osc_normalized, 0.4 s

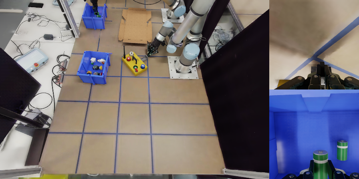R 835 -227 111, 0 1 -100, -3 -100 -1, 25. L 308 254 29, 45 35 -82, -60 80 1, 9. Camera 465 1133 1020, -3 -46 -89, -100 -1 3

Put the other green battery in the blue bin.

[-0.005, 0.000, -0.126, 0.000, 0.000, 0.000, 1.00, 0.056, 0.039, 0.003, 0.000, 0.000, 0.000, 1.00]
